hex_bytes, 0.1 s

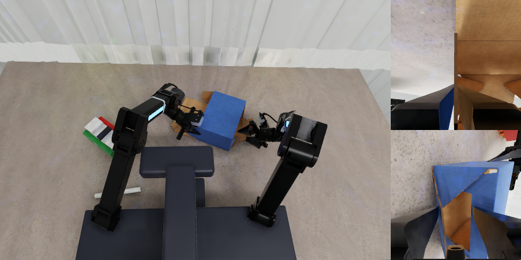R 212 866 462, -76 58 30, -53 -81 25, 51. L 22 876 478, 70 65 -29, 38 0 93, 2. Camera 945, 1 87 49, 100 -1 0

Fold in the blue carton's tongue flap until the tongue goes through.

7FA82D7EC79D8027FB314800800800800800800FE8
